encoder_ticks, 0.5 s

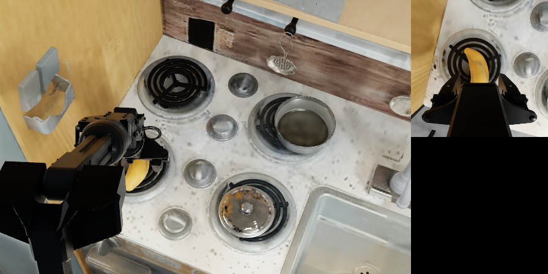R joints 22 25 23 1 28 3, 331 132 60, 24 8 -97, 32 -95 0, 56. Camera -28 -149 864, 47 22 -86, 43 -90 0
2297,2329,2311,2055,2371,2079,56

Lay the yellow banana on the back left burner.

2299,2391,2291,2053,2335,2085,16
